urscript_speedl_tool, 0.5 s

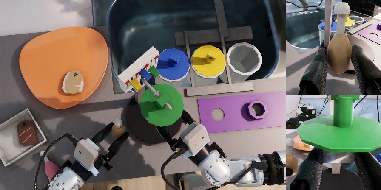R 43 655 137, -67 0 74, 74 0 67, 38. L -61 714 102, 65 14 75, 76 -9 -65, 30. Camera 803, 0 97 26, 100 0 0

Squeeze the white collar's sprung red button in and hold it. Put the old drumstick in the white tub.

speedl(in_tool([0.000, 0.000, 0.000, 0.00, 0.00, 0.00]), a=5) # right
rq_move(189) # right
speedl(in_tool([0.023, -0.060, -0.068, 0.22, -0.34, -0.17]), a=5) # left
rq_move(192) # left
